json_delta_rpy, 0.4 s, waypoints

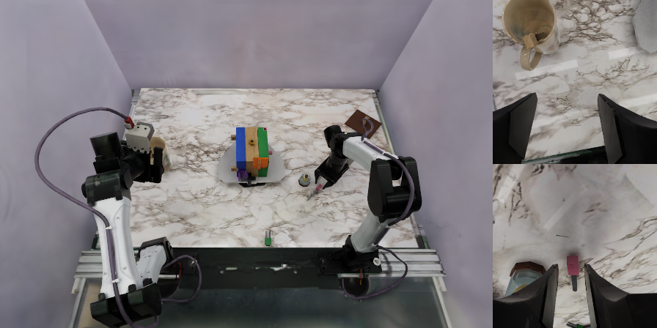R 283 -250 25, 3 -5 -100, -72 -69 1, 30. L 234 325 241, 73 -14 -66, -19 -98 -1, 67. Camera -162 46 951, 50 -1 -87, -1 -100 1

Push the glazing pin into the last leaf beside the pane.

{"right": {"position": {"x": -4.8, "y": 1.8, "z": -11.1}, "rotation": {"roll": 1.0, "pitch": 0.4, "yaw": 0.9}, "grip": 0.37}, "left": {"position": {"x": 0.3, "y": 0.2, "z": 0.2}, "rotation": {"roll": 0.0, "pitch": -0.1, "yaw": 0.0}, "grip": 0.83}}
